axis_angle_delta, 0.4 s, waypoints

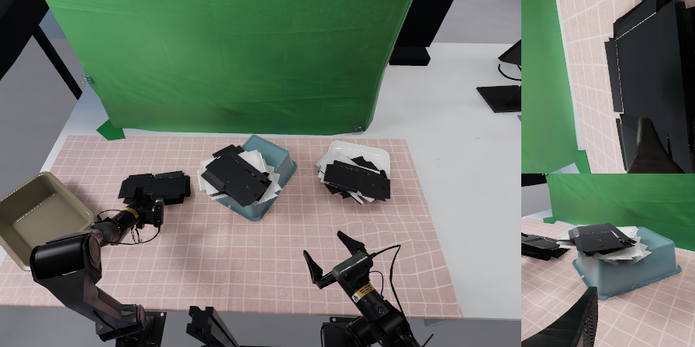R 174 -195 220, 85 50 -16, 51 -86 0, 100. L 382 334 70, 81 -12 -58, -57 12 -81, 30. Camera -101 -39 941, 56 1 -83, 2 -100 0

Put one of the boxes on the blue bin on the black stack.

right position: 0.1 0.0 0.0; rotation: -0.93 0.04 -0.37 0.4
left position: -3.6 -0.7 1.8; rotation: 0.31 0.84 0.44 2.7; gripper: 3.0
